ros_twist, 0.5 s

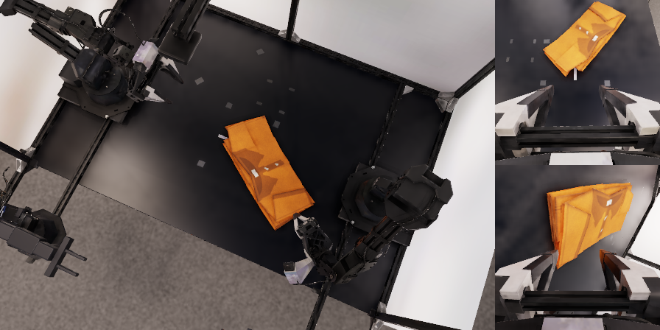R -166 -270 82, 47 63 -62, 33 52 79, 55. L 2 185 249, 0 -76 -65, -100 -1 1, 60. Camera -354 -192 1281, 23 10 -97, 40 -91 0

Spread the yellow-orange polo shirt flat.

right_twist: {linear: {x: 0.110, y: 0.040, z: 0.030}, angular: {x: -0.89, y: 0.63, z: -0.45}}
right_gripper: {position: 0.055}
left_twist: {linear: {x: 0.000, y: 0.000, z: 0.000}, angular: {x: 0.00, y: 0.00, z: 0.00}}
left_gripper: {position: 0.060}
